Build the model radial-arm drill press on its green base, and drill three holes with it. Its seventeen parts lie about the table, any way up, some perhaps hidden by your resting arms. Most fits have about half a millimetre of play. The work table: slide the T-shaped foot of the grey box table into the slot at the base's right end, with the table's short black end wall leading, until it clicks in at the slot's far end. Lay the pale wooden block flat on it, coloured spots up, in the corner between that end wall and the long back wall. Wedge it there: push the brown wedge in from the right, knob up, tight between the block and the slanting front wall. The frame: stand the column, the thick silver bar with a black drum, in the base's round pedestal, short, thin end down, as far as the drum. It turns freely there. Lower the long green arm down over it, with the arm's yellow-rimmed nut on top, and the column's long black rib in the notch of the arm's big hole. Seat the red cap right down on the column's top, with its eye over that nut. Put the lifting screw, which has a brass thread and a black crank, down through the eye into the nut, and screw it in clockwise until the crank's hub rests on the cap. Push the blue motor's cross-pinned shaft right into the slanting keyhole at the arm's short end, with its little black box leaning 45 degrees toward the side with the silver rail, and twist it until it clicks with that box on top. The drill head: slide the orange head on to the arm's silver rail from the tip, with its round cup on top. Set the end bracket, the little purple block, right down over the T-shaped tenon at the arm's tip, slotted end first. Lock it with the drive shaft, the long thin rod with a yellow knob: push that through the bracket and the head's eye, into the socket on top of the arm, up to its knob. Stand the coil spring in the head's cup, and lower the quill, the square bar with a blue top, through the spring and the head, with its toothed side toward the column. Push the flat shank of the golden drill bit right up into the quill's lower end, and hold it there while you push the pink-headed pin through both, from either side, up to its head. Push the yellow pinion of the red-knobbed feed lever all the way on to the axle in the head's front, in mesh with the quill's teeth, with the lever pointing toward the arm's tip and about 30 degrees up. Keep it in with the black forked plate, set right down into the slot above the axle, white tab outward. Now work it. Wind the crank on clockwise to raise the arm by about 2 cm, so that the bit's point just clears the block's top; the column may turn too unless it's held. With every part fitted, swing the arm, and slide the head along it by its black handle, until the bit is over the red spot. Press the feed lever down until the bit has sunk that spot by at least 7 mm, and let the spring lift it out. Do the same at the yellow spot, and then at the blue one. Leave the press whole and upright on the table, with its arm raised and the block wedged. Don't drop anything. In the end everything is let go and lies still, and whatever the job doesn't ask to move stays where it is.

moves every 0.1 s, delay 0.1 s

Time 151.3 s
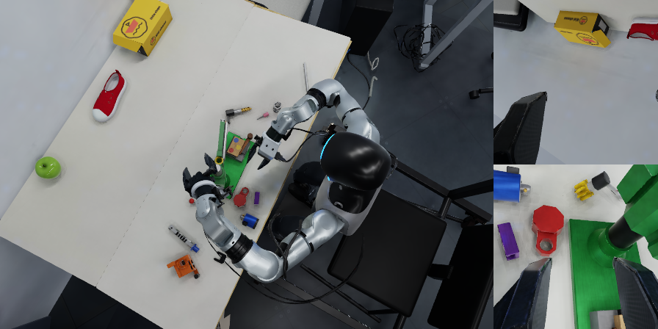C577 R507755310451561438414480548036e561733363 L466717306467549580425538446066e510701239

R493538486512504479500 L482480485502479491500
R493539486512504480500 L482483483501479491500
R492540487512504481500 L483488482501479492500
R492541487512504481500 L483491481500480492500
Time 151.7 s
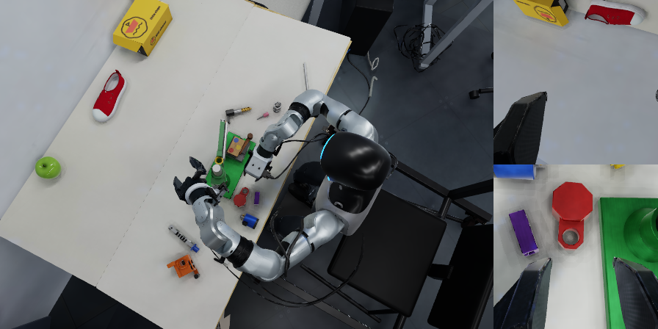C577 R505767302467578447412495547036e549733354 L459711300451552570445544429066e511699240

R493530495509504487500 L489494488501486494500
R495516502506503494500 L487495484500484495500
R497505505503502499500 L487497482500483494500
R498500501 L484497477500479494500
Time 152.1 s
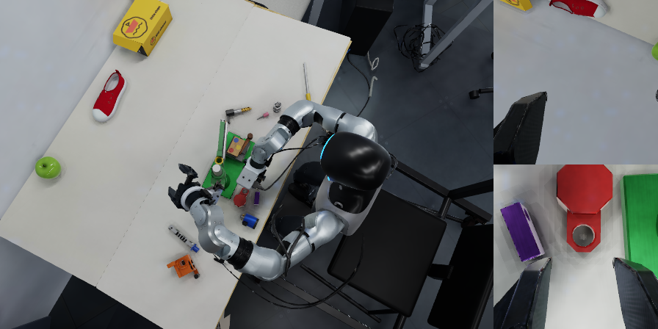C577 R504775301475585454413502550036e544733347 L454709294441556558464545419066e511698240

R497499500 L484498474500478493500
R497499500 L486502474499478493500
R497499500 L486504472499477494500
R498499500 L487507473499477494500
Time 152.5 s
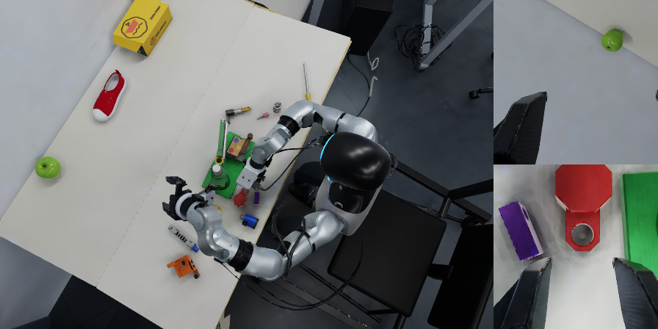C577 R504775301475585455413501550036e544733347 L448709284432562539490545411066e511698240

L488508473499477494500
L490513473499477494500e497507499
L492516473499477494500e497509498
L494514474499478495500
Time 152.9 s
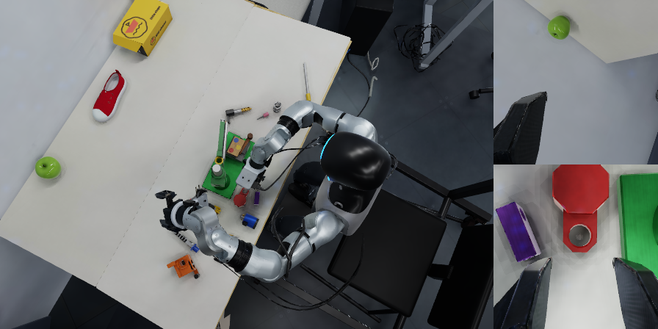C577 R504774301474585455413500550036e544733347 L444715273429568518519542411066e511699239

L494509474500478496500
L496516474499477495500
Re499495502 L498521474499477495500
Re499494502 L500524475499477495500
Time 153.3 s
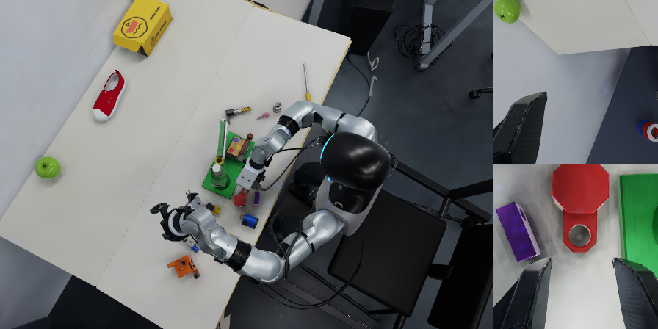C577 R503774301474586456413500550036e544733347 L442720264431572498544540420066e511701238

L500524476500477495500
L502525477500476495500
L504526479501476495500
L503517489500485497500
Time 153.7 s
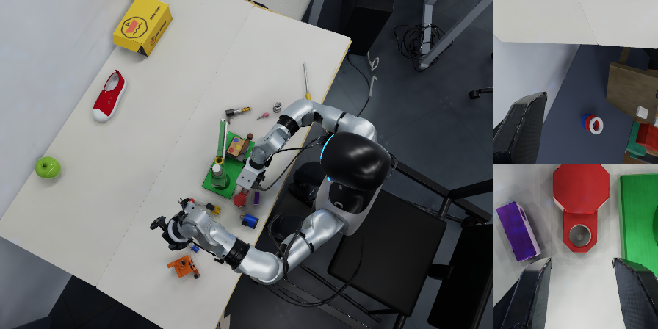C577 R504774301474586455413500550036e543732347 L443729255440577480567536435066e510703238

L504515491501487498500
L504516492501487498500
L505518491501486497500
L503511494501491498500
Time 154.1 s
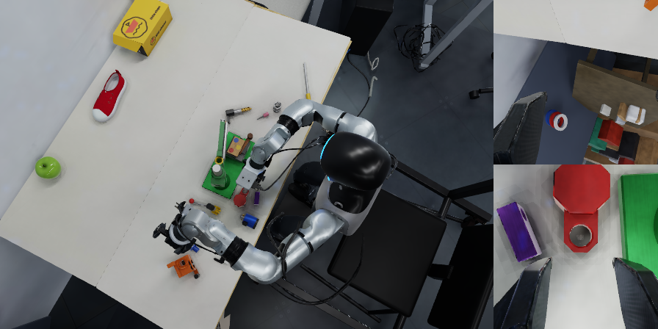C577 R504774301475586455413501550036e543732348 L444735251447579470579534448066e510705238

L503509496501493498500
L503509498501493498500
L503510497501493498500
L503509498501494498500
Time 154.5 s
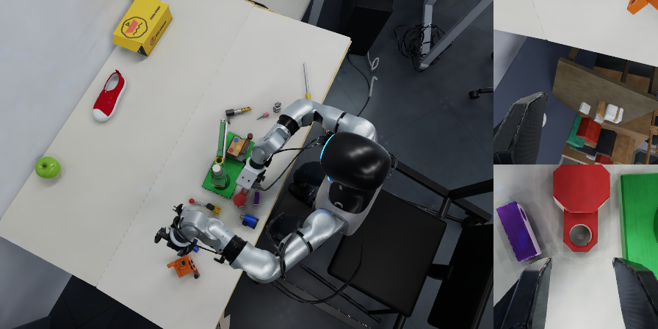C577 R504774301474586455413501550036e543732348 L445738250450580467583533455066e509706239

L503509498501494498500
L503508498500494499500
L502509498500494499500
L501505499500496499500
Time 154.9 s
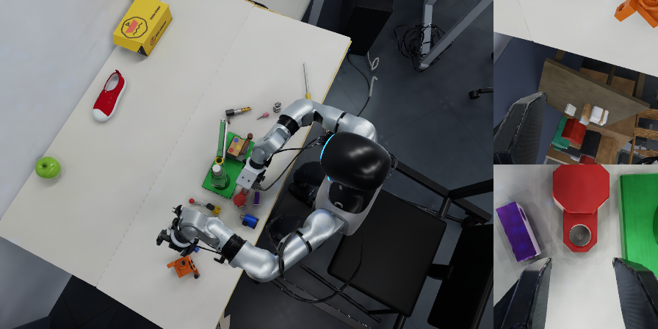C577 R504774301474586455413500550036e543731348 L446740248454582465587532461066e509707239

L500503501
hold
hold
hold
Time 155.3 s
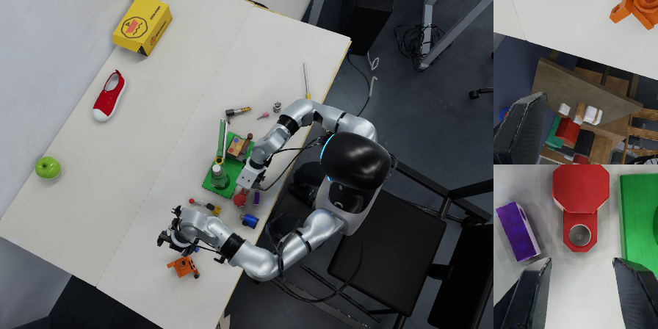C577 R504774301474586455413500550036e543731348 L446741248455582464587531462066e508707240

L505511498502492498500
L510521494503484496500
L514528492505479495500
L515528492506478495500
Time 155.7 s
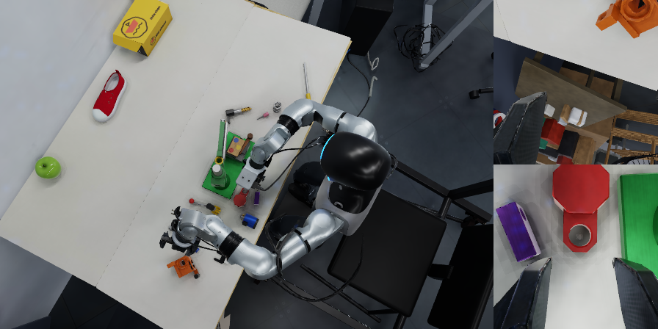C577 R504774301474586455413500550036e543731348 L449747247464585461593528475066e507709241

L517527494507477495500
L518526498508478495500
L518525500508478495500
L518524500509478495500
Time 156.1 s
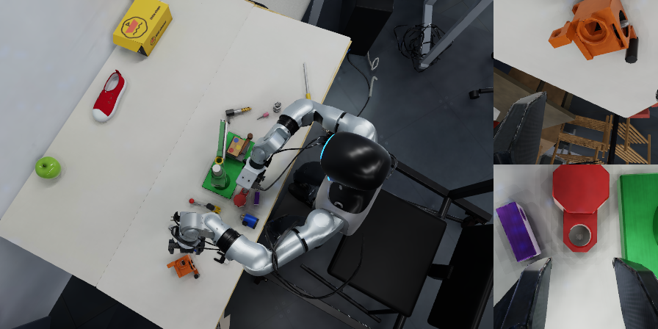C577 R504774301474586455413500550036e543731348 L456758245483590461598521506066e505712243

L518522503510478495500
L519520505512478495500e498501504
L519519509512479495500e498500504
L520519508512480495500
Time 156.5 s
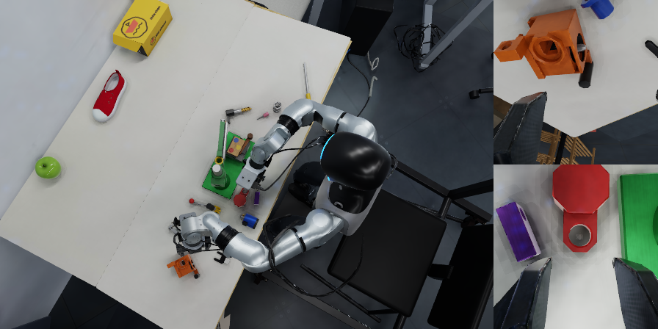C577 R504774301474586455413500550036e543731348 L461764247496595470595513529066e505715244

L520519508512481494500
L519515510514481495500
L517511513515481496500
L516509515516482496500
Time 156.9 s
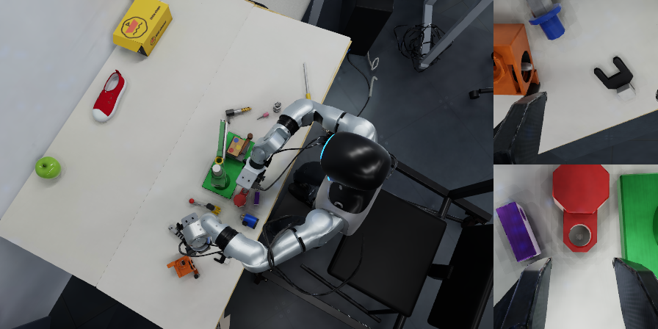C577 R504774301474586455413500550036e543731348 L469771250509599485586500551066e505716243

L516508516516483496500
L516507516516483496500
L514504517517484496500
L512500518519485497500
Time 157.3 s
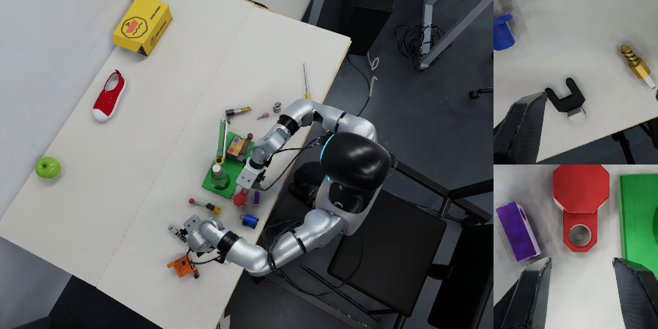C577 R504774301474586455413500550036e543731348 L475775254516599506573484567066e506719240

L511497518520486498500
L510496519520486498500e509500486
L509494521521487498500e509499487
L509493521521488497500
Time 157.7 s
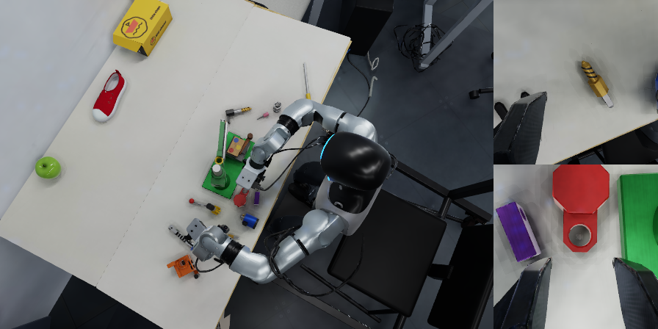C577 R504774301474586455413500550036e543731348 L479775259516594529560467573066e509721235

L508492520522489498500
L505488520522489499500
L503485519523489500500
L502483520524490500500
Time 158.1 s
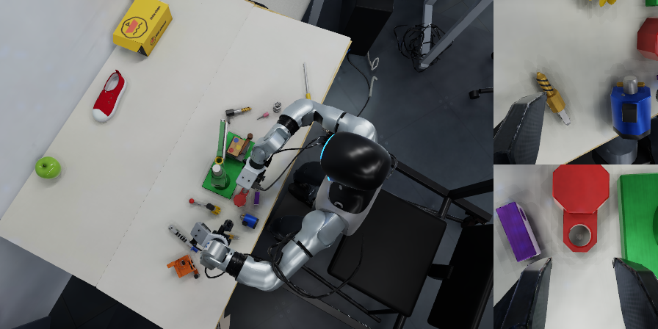C577 R504774301474586455413500550036e543731348 L483775264515584553546447571066e513722230

L500482518524491501500
L498480518524491501500
L497479515524492502500e511494489
L497478514524492502500e511495490
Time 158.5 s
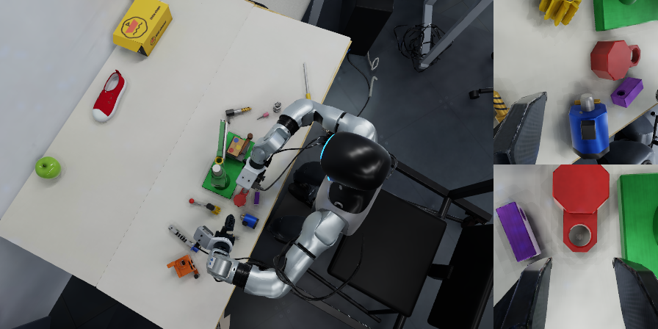C577 R504774301474586455413500550036e543731348 L484771269509566574537429559066e518723226

L498478513524493502500
L499479514525493501500
L494476512525494502500
L492477509525495502500
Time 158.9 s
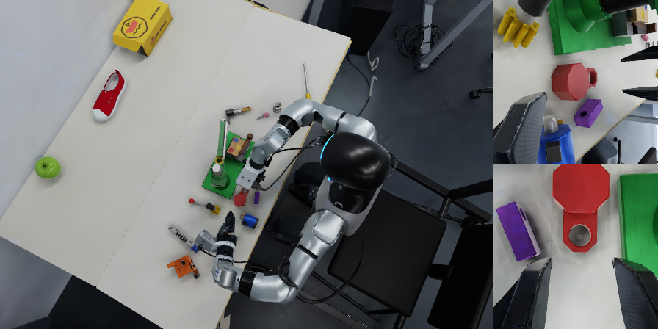C577 R504774301474586455413500550036e543731348 L485766273502544590533415541066e521725223

L491480506523495502500e504519500
L492485502519495502500e504519500
L493487500516496502500
L494487499513497502500
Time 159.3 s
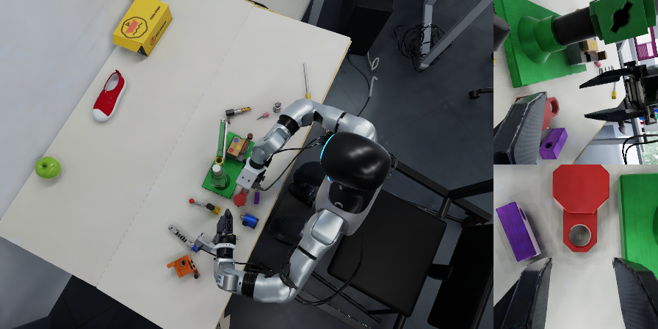C577 R504774301474586455413500550036e543731348 L482760275496520598532407520066e522730223

L495489500513498502500
L495489500513498502500
L496492500511498501500
L498496499506499500500
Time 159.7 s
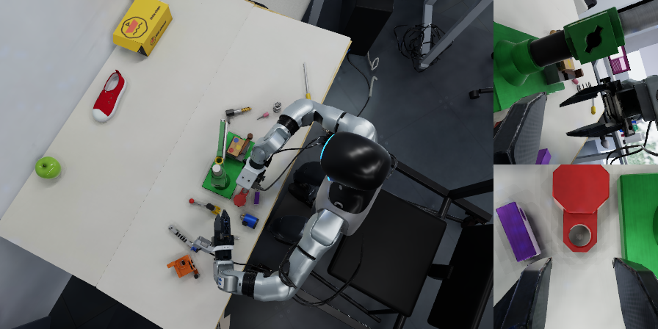C577 R504774301474586455413500550036e543731348 L480757276493505600532406507066e522733224

L500498500
hold
hold
hold
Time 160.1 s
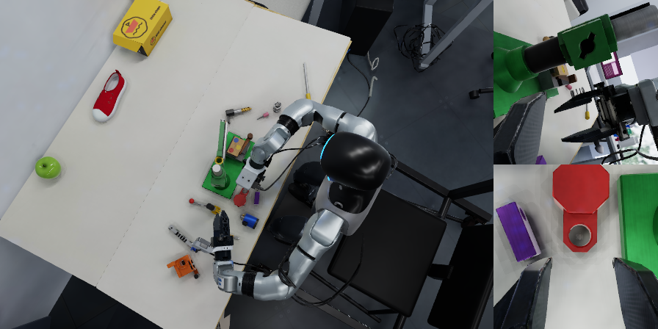C577 R504774301474586455413500550036e543732347 L480757276493503600532406505066e522734225

R499502499
R498505498
R498507497
R498508496
R498508497
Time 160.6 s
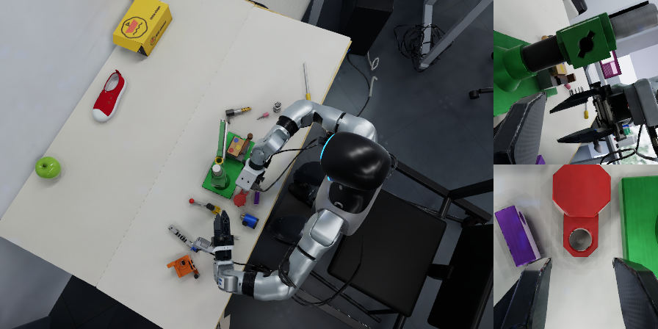C577 R503776300475585455413501550036e543732347 L480757276493502600532405505066e522734225

R498508497
R497508498
R498509497
R498509497
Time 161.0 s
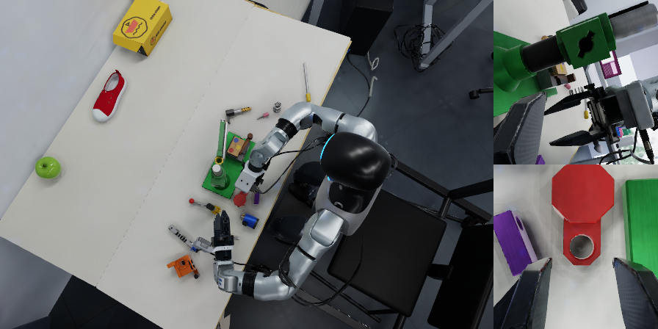C577 R502778299475585455413501550036e543733345 L480757276493503600532405505066e522733225

R498508497
R498508497
R498508497
R498509497
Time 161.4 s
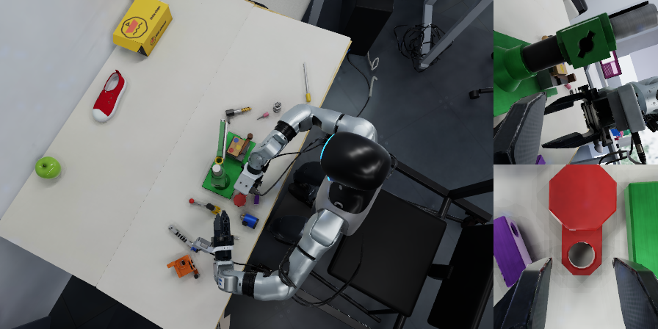C577 R502780297475585454413501550036e542734344 L480757276493503600532406505066e522733225

R497509497
R498508497
R499508497
R499509497
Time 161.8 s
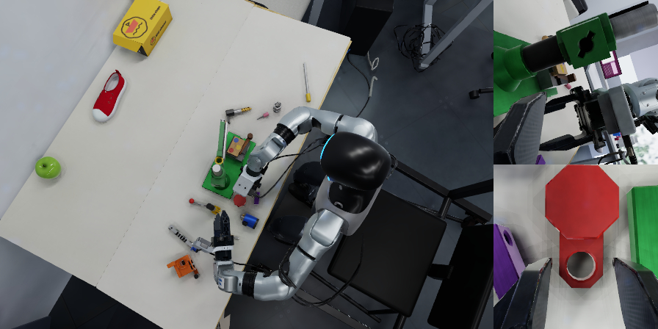C577 R501783296474585455414501550036e542735342 L480757276493503600532406505066e522733225

R499509496
R498509496
R499508497
R500506499
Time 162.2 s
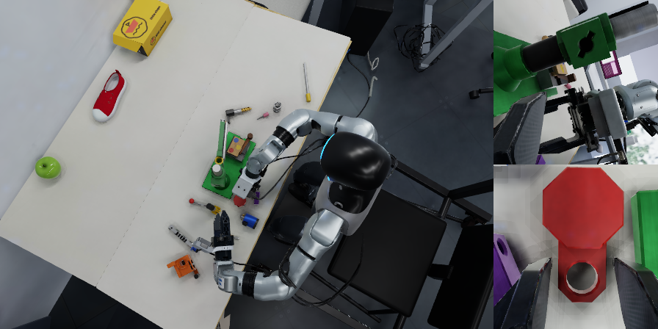C577 R500785295474585455414500550036e542736341 L480757276493503600532406505066e522733225

R501504500
R501502499
R501502499
R501502499
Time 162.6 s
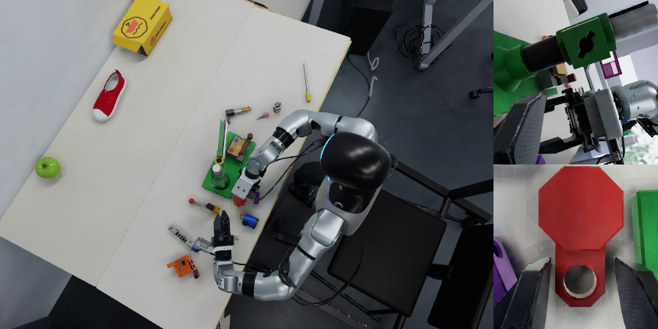C577 R500786295474585455414500551036e542737341 L480757276493503600532406505066e522733225

R501502499
hold
hold
hold
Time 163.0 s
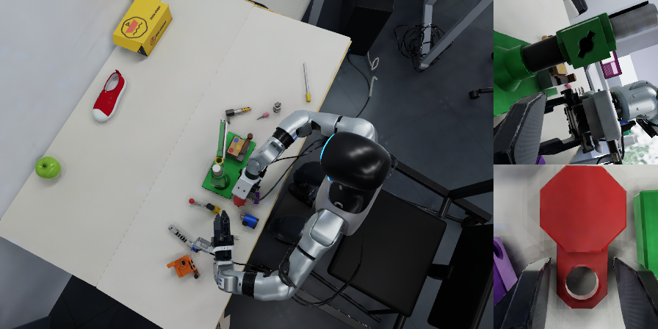C577 R500786295474585455413500550036e542737340 L480757276493503600532406505066e522733225

hold
R500500500500499500464
R500500500500500500464
R500500500500500500475
R500500501500500500475
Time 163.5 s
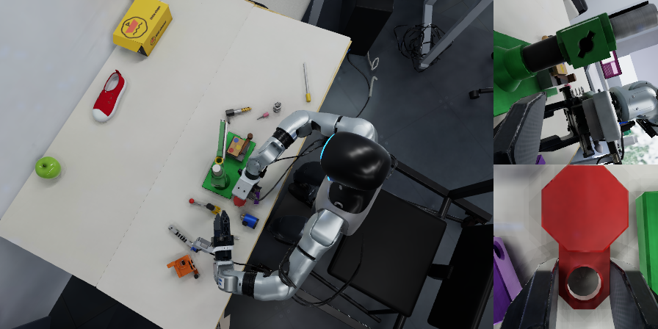C577 R500786295474585455413500550026e542736341 L480757276493503600532406505066e522733225

R500500501500500500475
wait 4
R501489501
R502477502500499499490
R512467511499494496490
R521464519498489493490
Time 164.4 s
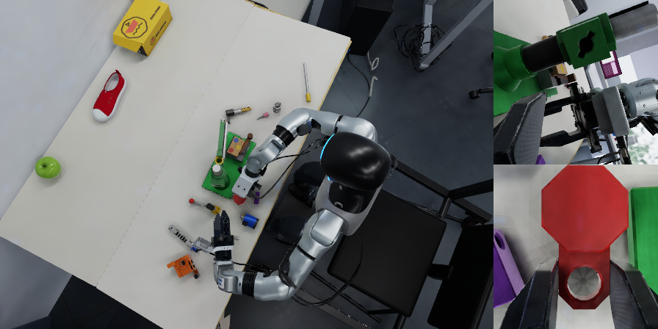C577 R501780297476586455412500548026e542733344 L480757276493503600532406505066e522733225

R527470525497487492490
R528477519497486492490
R525483515497487493490
R515488507498491496490
